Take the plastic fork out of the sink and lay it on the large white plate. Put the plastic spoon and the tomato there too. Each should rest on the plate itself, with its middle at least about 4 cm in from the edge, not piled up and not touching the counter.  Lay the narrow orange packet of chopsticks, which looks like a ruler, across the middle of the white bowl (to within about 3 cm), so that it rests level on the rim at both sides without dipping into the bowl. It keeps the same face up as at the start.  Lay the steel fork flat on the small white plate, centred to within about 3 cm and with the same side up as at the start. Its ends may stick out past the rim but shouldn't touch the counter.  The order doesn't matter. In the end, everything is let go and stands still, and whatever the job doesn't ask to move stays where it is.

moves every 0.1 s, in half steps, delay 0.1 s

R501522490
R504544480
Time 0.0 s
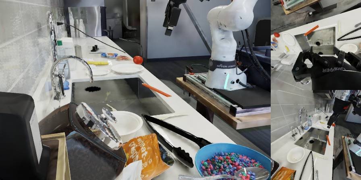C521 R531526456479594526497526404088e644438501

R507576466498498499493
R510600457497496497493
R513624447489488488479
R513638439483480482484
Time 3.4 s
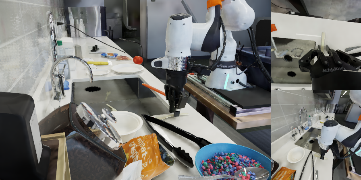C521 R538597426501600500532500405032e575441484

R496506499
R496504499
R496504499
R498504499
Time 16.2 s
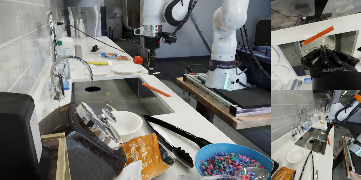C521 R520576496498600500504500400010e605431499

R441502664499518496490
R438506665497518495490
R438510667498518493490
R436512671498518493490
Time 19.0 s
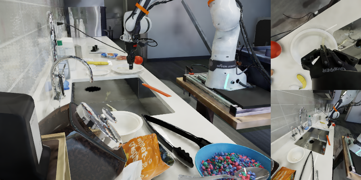C521 R496594584500600500474500403010e565450533

R490516505
R493508502
hold
R499496497
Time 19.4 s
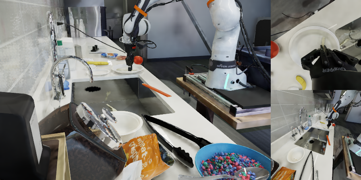C521 R494597585500600499474499403010e563452534

R501494496
R503494497
R505496497
R504496499
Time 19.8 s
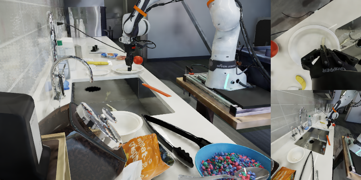C521 R494597585500600499475499403010e563452534

R504496499
R504496499
R504496499
R504496499
R504496499500500500522
R504496499500500500522
R505496497500500500521
R505496497500500500511
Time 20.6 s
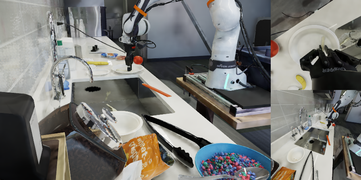C521 R493597585500600500475500403025e563452534

R506498496
R505500497
hold
hold
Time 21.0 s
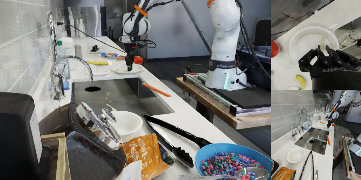C521 R494596584500600499474499403032e563452534

hold
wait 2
R498474499
R499450496
R506416483500502500500
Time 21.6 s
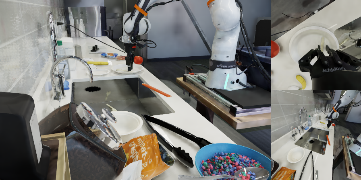C521 R494595585499600500475500403032e564451533

R517392468499506497500
R536392428499518497505
R552400393499528496505
R566434360499536496508
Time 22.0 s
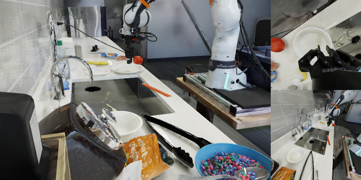C521 R494582580498600500471499404035e571444527

R578460344499542496500
R583480342500546494506
R581488346503548497500
R576490350505550497506
